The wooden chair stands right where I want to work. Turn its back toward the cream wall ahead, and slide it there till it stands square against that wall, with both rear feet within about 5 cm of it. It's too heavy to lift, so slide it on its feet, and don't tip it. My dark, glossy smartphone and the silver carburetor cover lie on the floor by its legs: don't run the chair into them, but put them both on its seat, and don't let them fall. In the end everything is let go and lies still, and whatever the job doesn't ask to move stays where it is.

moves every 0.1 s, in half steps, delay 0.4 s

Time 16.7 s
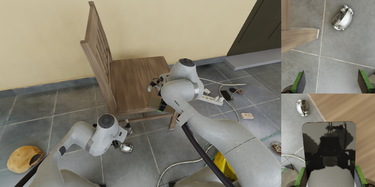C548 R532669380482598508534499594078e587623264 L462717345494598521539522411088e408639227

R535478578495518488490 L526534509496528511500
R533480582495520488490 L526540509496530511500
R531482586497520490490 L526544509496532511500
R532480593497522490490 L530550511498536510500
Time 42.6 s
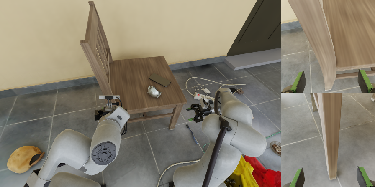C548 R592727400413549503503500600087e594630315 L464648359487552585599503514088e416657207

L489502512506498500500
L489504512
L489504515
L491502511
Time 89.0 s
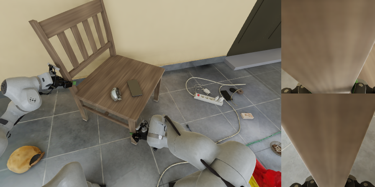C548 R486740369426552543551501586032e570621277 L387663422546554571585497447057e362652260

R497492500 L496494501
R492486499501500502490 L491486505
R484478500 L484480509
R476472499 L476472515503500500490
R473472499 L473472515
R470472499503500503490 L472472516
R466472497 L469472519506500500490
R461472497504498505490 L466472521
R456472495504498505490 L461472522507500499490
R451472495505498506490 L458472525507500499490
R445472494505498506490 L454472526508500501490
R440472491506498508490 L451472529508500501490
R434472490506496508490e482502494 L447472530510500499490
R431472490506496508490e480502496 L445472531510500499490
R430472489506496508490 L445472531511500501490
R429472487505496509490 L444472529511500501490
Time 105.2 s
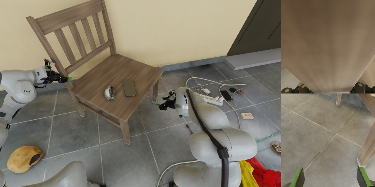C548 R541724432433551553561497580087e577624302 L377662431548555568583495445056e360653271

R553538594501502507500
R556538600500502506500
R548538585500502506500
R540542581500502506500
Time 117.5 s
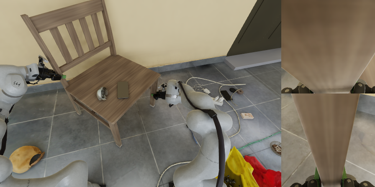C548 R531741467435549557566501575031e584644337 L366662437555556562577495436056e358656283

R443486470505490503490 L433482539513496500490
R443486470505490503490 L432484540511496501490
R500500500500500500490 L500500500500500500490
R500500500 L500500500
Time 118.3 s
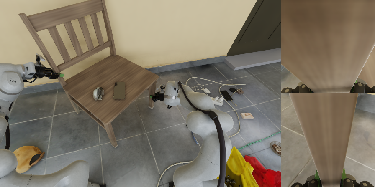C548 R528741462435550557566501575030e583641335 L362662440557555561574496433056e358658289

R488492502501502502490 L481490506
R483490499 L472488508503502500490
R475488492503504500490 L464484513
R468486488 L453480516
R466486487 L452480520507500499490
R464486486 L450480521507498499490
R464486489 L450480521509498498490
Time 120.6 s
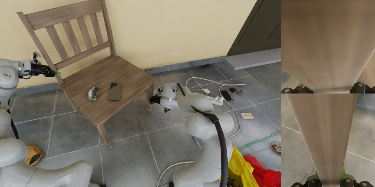C548 R522741454438550560571502571029e580638331 L355661444562556555568496427056e359663303

R500500500500500500490 L500500500500500500490
R500500500 L500500500
hold
hold
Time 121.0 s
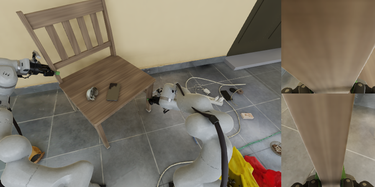C548 R521741452439551561571502570029e579637330 L353661446563556554567496426056e361664307

L502500499500500500533
L502500499500500500533
L502500499500500500533
L494508500498498501525
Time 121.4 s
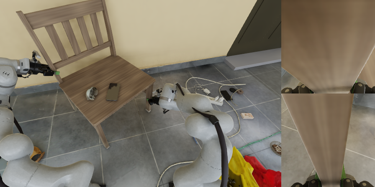C548 R521741452439551561571502570029e579637330 L353661446563556554567496426056e361664308

L484526500496496501512
L480534501493494501500
L483528501494494500500
L487520500496496498500
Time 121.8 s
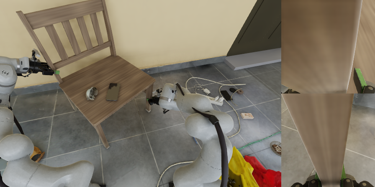C548 R521741452439551561571502570029e579637330 L356657446564554554565498424088e361664308

L491510502
L497502503
L500498503
L501496504
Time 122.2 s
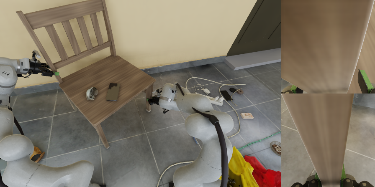C548 R521741452439551561571502570029e579637330 L354661445564555554566497425088e360665308

L484482490
L469468476
L448444445497496503500
L436422415495496504500
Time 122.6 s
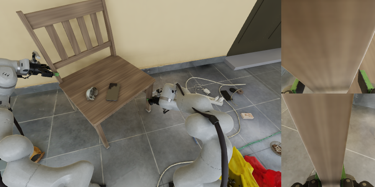C548 R521741452439551561571502570029e579637330 L353662445564555554566496425088e360666308

L458426404491492505500
L488438405488488505500
L527462414487488506500
L556484421484488506500
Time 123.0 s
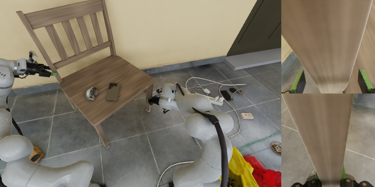C548 R521741452439551561571502570029e579637330 L348658441563555554568495427088e360664305

L574502427484484506500
L583512427483482504500
L566516444486486502500
L566518444486486502500
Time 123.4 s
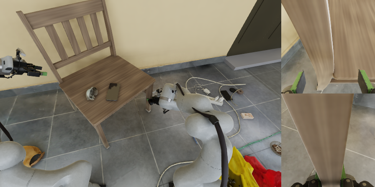C548 R521741452439551561571502570029e579637330 L346648428557560556573494432088e360658294

L570514446487484500500
L568510450489484499500
L572510446489482499500
L573514443488480502500
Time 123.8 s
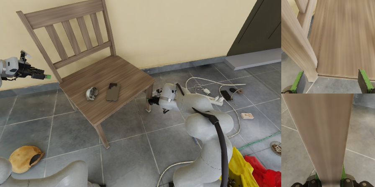C548 R521741452439551561571502570029e579637330 L356649419550566556579492439088e361652278

L576514441487478500500
L555514456490484501500
L552514456490484501486
L555514456492482499486
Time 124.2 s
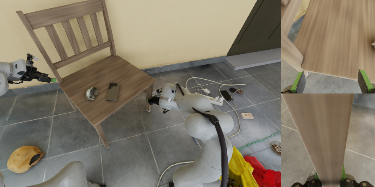C548 R521741452439551561571502570029e579637330 L367650412544570556584490447088e365648267

L566512451492478499487
L552510459493482501500
L550512457493480501490
L549514456493478501490
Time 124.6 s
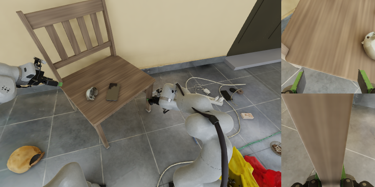C548 R521741452439551560571503570029e579637330 L376652405537574556589489455075e371645256

L558514451493476501490
L546510461494480502500
L546510458494480502490
L548510454496480501490
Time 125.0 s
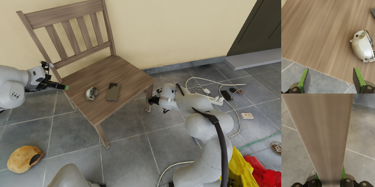C548 R521741452439551560571503570029e579637330 L387654398531577556593488464065e377643248

L557510449496476501490
L543504455498482501500e534508450
L547504450500482500489
L548504446500480500489
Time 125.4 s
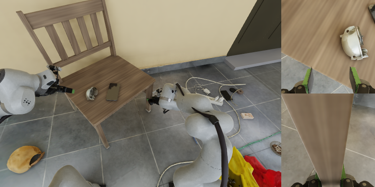C548 R521741452439551560571502570029e579637330 L396656392523580555596489475055e383641241

L559504439502478499490
L547500450502482499500
L547502447502482499490
L548502446503480497490
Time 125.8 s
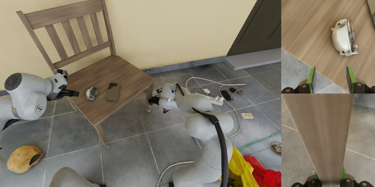C548 R521741452439551560571502570029e579637330 L406659386515582555599492486044e390640235

L557504441502478499490
L544500450503482500500
L544502447503482500490
L546502443503480500490
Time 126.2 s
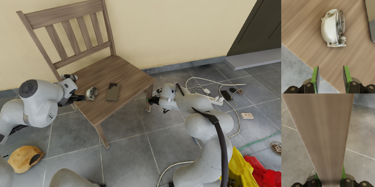C548 R521741452439551560571502570029e579637330 L415662379508583555600493496033e396642229

L555504438502476499490
L543500445502482499500
L546502443502482499490
L549504440502480499490e529528460
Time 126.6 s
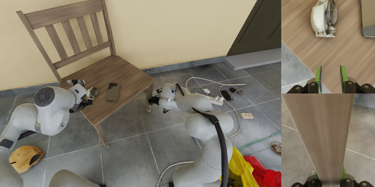C548 R521741452439551560571502570029e579637330 L425665373501583555600495506023e400644224

L559506434502478499490e532530460
L550500444500482497500
L556504442500482494490
L560508441501482492490
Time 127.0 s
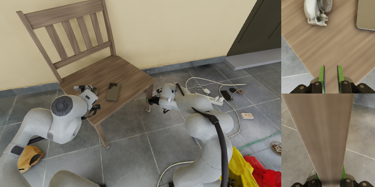C548 R521741452439551560571502570029e579637330 L433668367492583556598498517013e404646220

L571512435501480492490
L559506442501484492500
L556516445502484493500
L554526446502482493500
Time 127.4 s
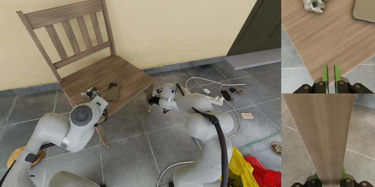C548 R521741452439551560571502570029e579637330 L441671360482581555596502528003e409648216

L560538444502480493498
L549526453502486493498
L523534475502490493498
L500540494499494490498
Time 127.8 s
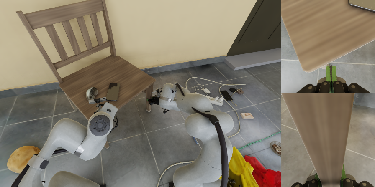C548 R521741452439551560571502570029e579637330 L450676354475580555592503538002e412649214

L490548506500496487498
L497532505500500487498
L493518511501502489498
L493502514502502487498e508510491
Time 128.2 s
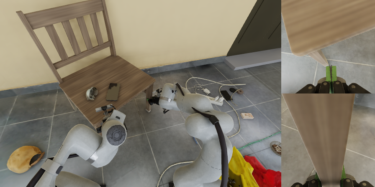C548 R521741452439551560571502570029e579637330 L454684351468578553589505546002e415650213

L491494518502504487498
L491492518501504489498
L495488515501506489498
L498484513499508490498
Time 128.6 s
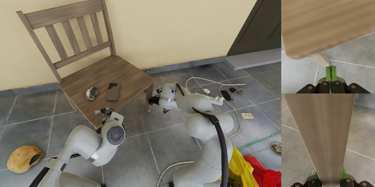C548 R521741452439551560571502570029e579637330 L450692354467579552588505548002e417650212

L499478511499508493498
L499476514499508493498
L497474515499508493498
L497476518499510493498
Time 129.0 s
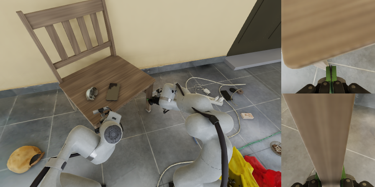C548 R521741452439551560571502570029e579637330 L447695356468579553587502550002e419650212

L500476516499510496498
L505476512499510496498
L508474509499508496498
L509474508499508496498
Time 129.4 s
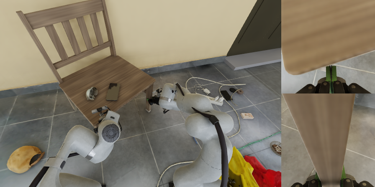C548 R521741452439551560571502570029e579637330 L445695358469579553587501550002e420650212

L509474508499508496498
L509474508499508496498
L508476506499508496498
L508478504499506496498
L508486501
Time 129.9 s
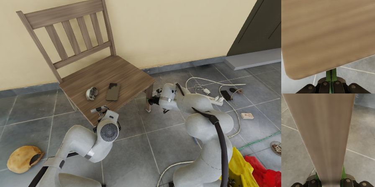C548 R521741452439551560571502570029e579637330 L445695358469579553587501549002e420650212

L509496498
L509500498
L507502496
L505504496
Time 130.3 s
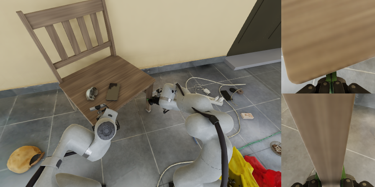C548 R521741452439551560571502570029e579637330 L445692360472579554589500546002e420650213

L503504497
L502504496
L500504497
L500502497
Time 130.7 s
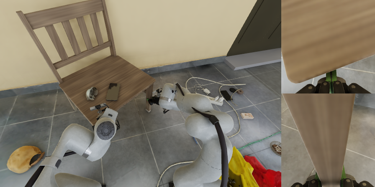C548 R521741452439551560571502570029e579637330 L446691360473579555589499545002e419650213

hold
hold
hold
R496498498 L495498504
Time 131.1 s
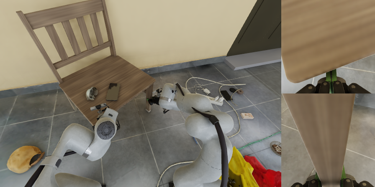C548 R521741452439551560571502570029e579637330 L446692359473580554589500546002e419649213

R492496496 L488496510
R488494492503500500490 L478494514
R481492487 L470492517
R476490484 L463488518
R471488478 L454484520
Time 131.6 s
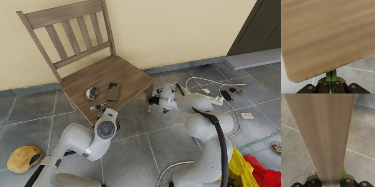C548 R521741452439551560571502570029e579637330 L445692359473580554589499546002e419649213

R468488475503500500490 L450482519504500505498
R465488472 L445480518505500506498
R463488469504500502490 L440478516506500508498
R460488466 L438478516508500509498
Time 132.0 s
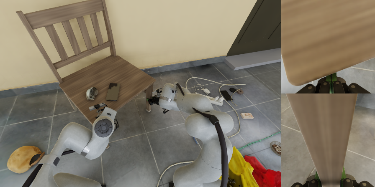C548 R520741452439550561571501570029e579637330 L445693360475582552589498545002e418648214

R459488464 L435478516508500509498
R458488460 L429478516509498511498
R455488457 L425478514511498509498
R453488454 L421478515512498511498
